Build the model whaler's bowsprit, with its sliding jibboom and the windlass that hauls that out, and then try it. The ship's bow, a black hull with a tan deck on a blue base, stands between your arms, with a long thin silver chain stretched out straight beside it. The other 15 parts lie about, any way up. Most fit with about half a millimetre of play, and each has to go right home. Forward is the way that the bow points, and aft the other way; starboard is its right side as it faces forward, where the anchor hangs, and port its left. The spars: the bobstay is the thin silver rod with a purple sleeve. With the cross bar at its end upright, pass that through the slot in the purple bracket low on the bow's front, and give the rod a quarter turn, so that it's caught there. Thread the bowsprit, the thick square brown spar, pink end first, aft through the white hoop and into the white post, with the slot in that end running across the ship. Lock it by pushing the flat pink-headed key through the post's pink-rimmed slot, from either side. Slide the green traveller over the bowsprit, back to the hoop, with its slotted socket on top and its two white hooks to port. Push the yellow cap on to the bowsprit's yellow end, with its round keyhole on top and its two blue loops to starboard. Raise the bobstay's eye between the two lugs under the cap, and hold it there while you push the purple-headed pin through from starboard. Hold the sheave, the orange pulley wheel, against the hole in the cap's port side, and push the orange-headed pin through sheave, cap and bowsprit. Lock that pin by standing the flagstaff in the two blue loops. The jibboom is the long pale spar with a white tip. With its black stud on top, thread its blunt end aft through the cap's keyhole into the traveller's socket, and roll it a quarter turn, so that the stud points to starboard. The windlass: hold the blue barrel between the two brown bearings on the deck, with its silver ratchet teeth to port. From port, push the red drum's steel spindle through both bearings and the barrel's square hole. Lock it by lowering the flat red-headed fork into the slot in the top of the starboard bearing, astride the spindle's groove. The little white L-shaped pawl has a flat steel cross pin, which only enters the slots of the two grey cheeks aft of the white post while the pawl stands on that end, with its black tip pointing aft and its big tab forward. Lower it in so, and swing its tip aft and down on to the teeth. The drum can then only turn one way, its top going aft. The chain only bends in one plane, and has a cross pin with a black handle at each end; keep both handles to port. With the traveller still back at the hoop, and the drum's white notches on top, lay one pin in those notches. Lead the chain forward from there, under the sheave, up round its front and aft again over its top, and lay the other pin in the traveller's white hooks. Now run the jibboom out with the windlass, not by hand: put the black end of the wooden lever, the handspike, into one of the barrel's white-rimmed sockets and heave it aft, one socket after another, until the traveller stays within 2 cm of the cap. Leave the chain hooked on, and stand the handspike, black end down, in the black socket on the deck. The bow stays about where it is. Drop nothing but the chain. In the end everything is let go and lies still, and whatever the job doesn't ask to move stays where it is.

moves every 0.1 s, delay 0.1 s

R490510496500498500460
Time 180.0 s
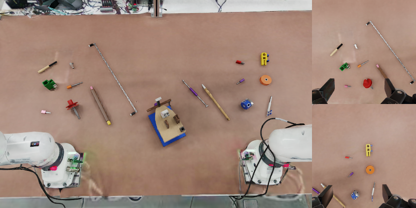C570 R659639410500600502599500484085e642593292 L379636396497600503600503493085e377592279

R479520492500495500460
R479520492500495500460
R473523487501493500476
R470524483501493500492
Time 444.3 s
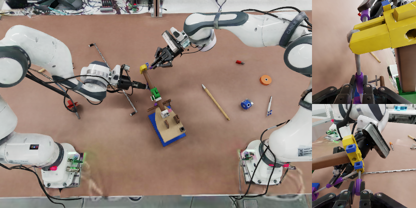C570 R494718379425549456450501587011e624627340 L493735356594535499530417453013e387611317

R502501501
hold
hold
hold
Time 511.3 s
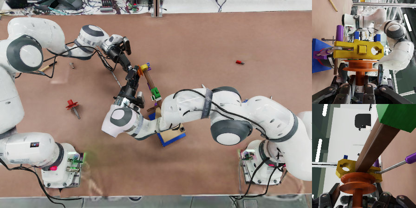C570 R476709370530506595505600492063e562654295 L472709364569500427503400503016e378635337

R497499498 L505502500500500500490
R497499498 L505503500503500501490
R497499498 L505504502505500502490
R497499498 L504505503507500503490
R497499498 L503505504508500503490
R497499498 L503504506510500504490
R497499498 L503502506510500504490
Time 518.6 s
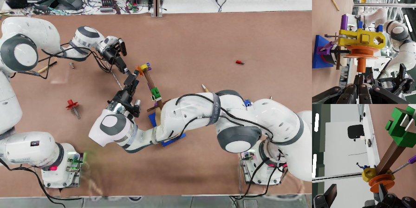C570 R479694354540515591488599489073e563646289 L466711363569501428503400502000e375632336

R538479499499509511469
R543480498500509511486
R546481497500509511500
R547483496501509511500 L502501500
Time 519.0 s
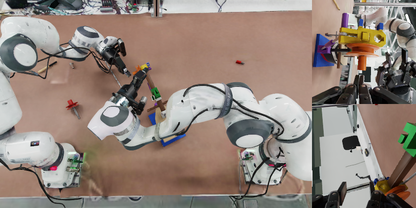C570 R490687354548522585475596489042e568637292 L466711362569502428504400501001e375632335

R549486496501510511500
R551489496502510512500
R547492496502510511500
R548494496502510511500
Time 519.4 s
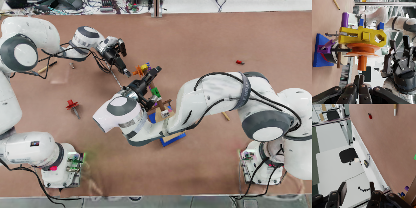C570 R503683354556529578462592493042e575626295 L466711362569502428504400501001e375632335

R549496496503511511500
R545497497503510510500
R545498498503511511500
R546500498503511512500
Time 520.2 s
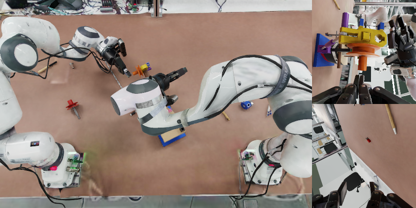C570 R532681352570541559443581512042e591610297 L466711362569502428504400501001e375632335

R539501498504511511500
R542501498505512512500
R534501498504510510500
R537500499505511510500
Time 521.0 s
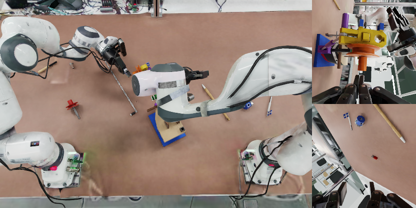C570 R555681350576550541436568535042e606600293 L466711362569502428504400501001e375632335

R532501500506511509500
R536500501506512509500
R539500499507515510500
R530501499506511508500
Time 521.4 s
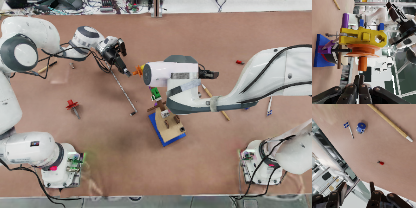C570 R564681350577555532437562547042e612597290 L466711362569502428504400501001e375632335

R534500500507513509500
R537501499508515510500
R529501500506511508500
R530500501506511508500
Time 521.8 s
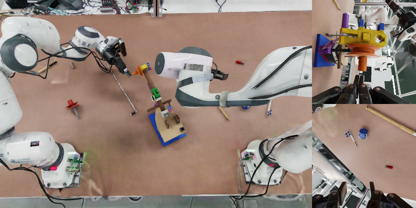C570 R575682349578559522441555560042e618594285 L466711362569502428504400501001e375632335

R528500500506511507500
R527501500507512507500
R520501501506508506500
R517501501505506505500
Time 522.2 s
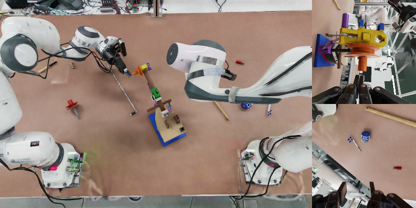C570 R583682349577562515447549569042e623593281 L466711362569502428504400501001e375632335

R514501501505506505500
R513501501504505504500
R512501502504505504500
R510501503504504504500
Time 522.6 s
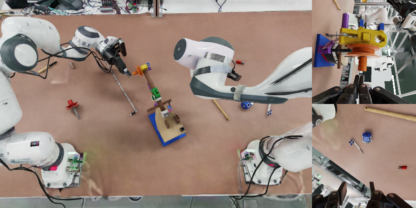C570 R588682348576564511451545575042e625592278 L466711362569502428504400501001e375632335

R509501503504504504500
R509500502504504504500
R509500502504503504500
R506500503503502503500
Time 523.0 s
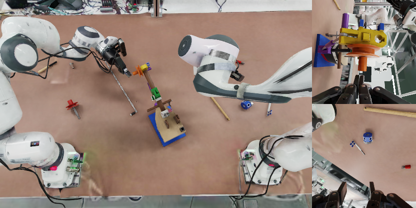C570 R591682348575565508455543578042e627592277 L466711362569502428504400501001e375632335

R503500503503500503500
R501500503502499502500
R500501503502499502500
R499501504
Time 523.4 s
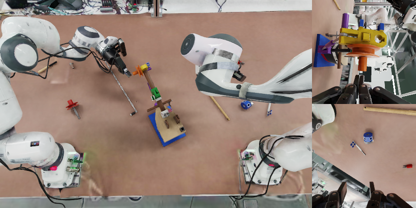C570 R593682348575566507456542579042e628592276 L466711362569502428504400501001e375632335

R499501504
R500500503
R501499502
hold
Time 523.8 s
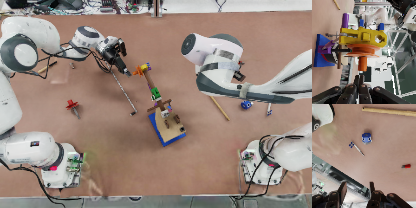C570 R592682349574567508455540580042e628591275 L466711362569502428504400501001e375632335

R514499500503507502500
R527500498505514504500
R539501497506520506500
R545500497507522507500
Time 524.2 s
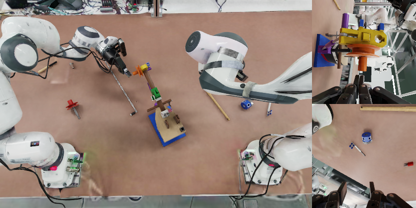C570 R596682349573568504460537584042e630591273 L466711362569502428504400501001e375632335

R545500496508523507500
R543500494508523507500
R541500493508523506500
R540501493508523506500
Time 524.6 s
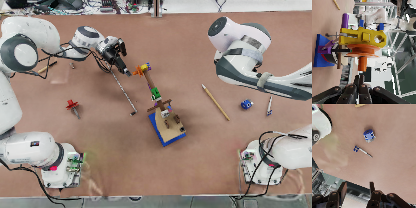C570 R611682349567574493480528594042e635591267 L466711362569502428504400501001e375632335

R540501493508524505500
R540502494508524505500
R539502494508524505500
R538503495508524505500
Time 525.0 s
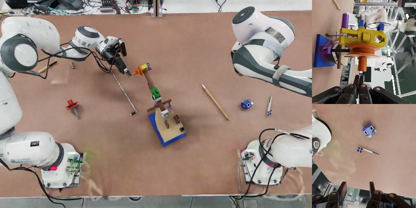C570 R626682348559579482506518598042e639592260 L466711362569502428504400501001e375632335

R537505495508524504500
R537506495508524504500
R536508495507524503500
R535510495507525503500
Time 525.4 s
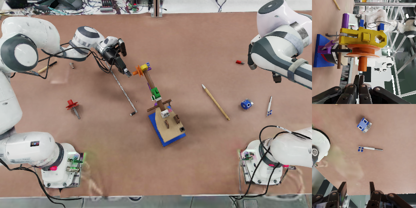C570 R637684347551582476527511596042e641593256 L466711362569502428504400501001e375632335

R534513496507525503500
R533515496507525503500
R531518496507525502500
R529520496506525502500
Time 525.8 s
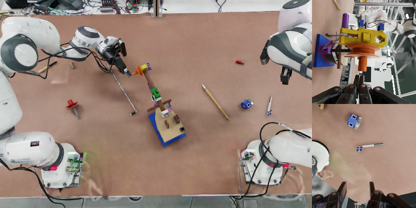C570 R648688347541586470551506586042e641593254 L466711362569502428504400501001e375632335

R526523497506525502500
R524525498506525502500
R522528498505525501500
R520531499505525501500
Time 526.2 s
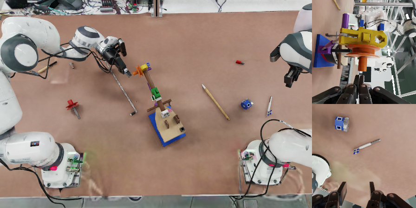C570 R657695346530590468571501570042e641593254 L466711362569502428504400501001e375632335

R516534500504525501500
R514537501503525501500
R511539502502526501500
R510541503501526501500
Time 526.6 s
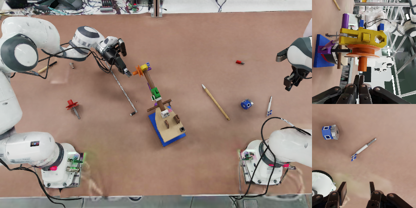C570 R663705345519593469589498546042e640593256 L466711362569502428504400501001e375632335

R508542503501526501500
R508542503501526501500
R507542503501526501500
R507542503501525501500
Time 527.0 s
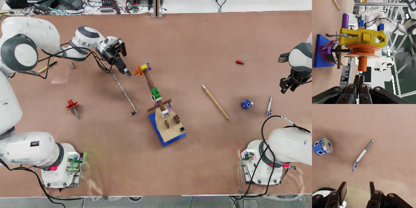C570 R664716345510595470597498524042e640592262 L466711362569502428504400501001e375632335

R507542502500525501500
R507542502500525501500
R506531501499518500500
R506529501498516500500
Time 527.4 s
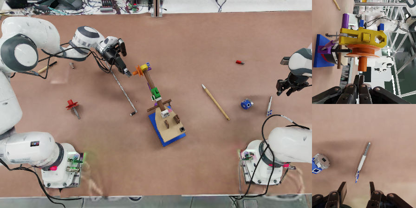C570 R666727345501596473600499498042e642591269 L466711362569502428504400501001e375632335

R505527502498516500500
R505526502499515500500
R505521501498511500500
R504520500498509501500
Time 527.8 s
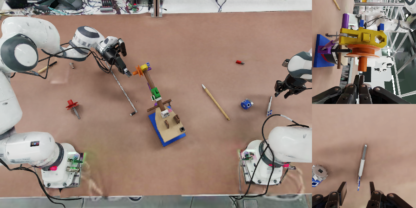C570 R667734345496597475598499481042e643591275 L466711362569502428504400501001e375632335

R503518501498508501500
R503517501498508500500
R504517500497508500500
R503517500497507500500
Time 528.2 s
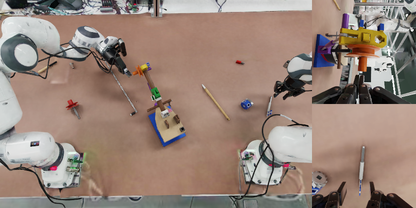C570 R667736345494597477597500474042e643591277 L466711362569502428504400501001e375632335

R503517500497507500500
R504517500498506500500
R503514500497504501500
R503511499497503501500
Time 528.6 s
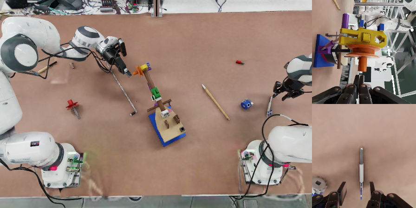C570 R668739346492597478595500467042e644591280 L466711362569502428504400501001e375632335

R502509500497501500500
R502507501497500500500
R502507500497500500500
R502507500497500500500
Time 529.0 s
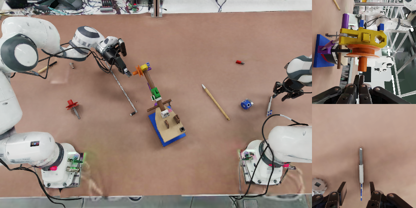C570 R668740345491597478594501466042e644591281 L466711362569502428504400501001e375632335

R502506501497500500500
R502505502
R502502504
R502500504
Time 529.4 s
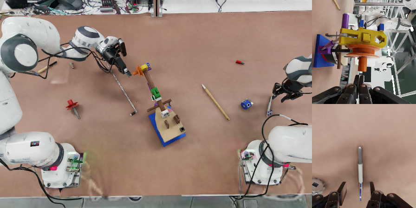C570 R668742344491597476594500466042e645591283 L466711362569502428504400501001e375632335

R501499503
R499498502
R498498500
R497498499
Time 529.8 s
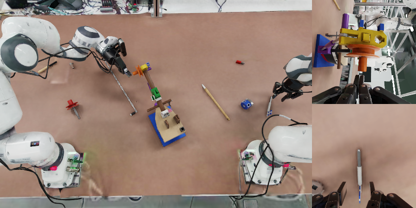C570 R669742346491597476594500466042e645592285 L466711362569502428504400501001e375632335

R498498499
R498498498
R499498498
R499498498
R499498498
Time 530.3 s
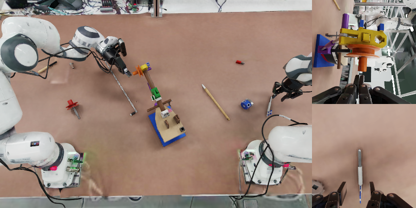C570 R669742346491597476594500466042e645592285 L466711362569502428504400501001e375632335

R499498499
R499498499
hold
L501500501
L503499501
L505499502
L506499502499500500500
L507499502
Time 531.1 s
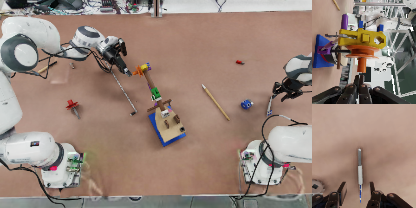C570 R669742346491597475594500466042e645592285 L467711362569502428504400501001e375632336

L507500502
L506500502
L504501502
L503501501
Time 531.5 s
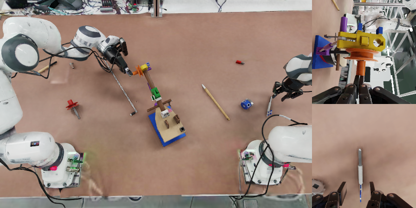C570 R669741346491597476594500466042e645592284 L468710363569501428504400502001e376633336

L503501501
L503501501
L503501501
L503501501
L503501501
L503501501
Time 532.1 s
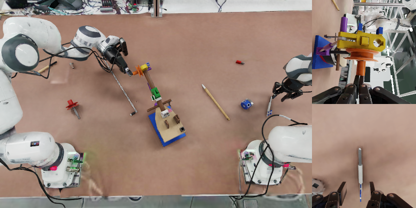C570 R668742345491597475594500466042e645592284 L468710363569501428504400502001e376633336

L503501501
L503501501
L502501500
hold
hold
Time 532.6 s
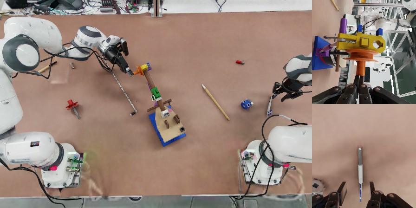C570 R668742345491597475594500466042e645592284 L469710363569501428504400502001e376633336

hold
hold
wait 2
R500515497 L495500499
R499528494 L491500498
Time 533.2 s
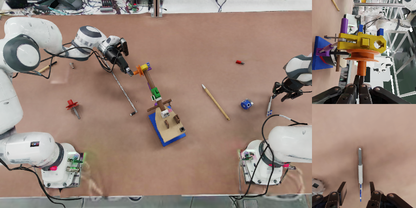C570 R668742345491597476594500466042e645592284 L469711363569501428504400502001e376633336

R498534492 L489499498
R498539492 L486496499
R499538494 L484493500
R501533496 L484491500
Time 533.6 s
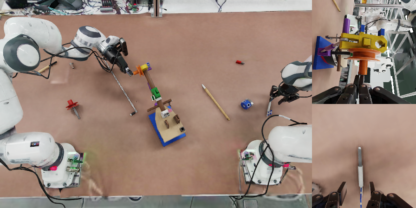C570 R667748343492597478594500465042e645592287 L468711364570502428505400502001e376633336

R502529497 L481487500
R502525498 L479484500
R502521499 L478484499
R501517500 L478484498
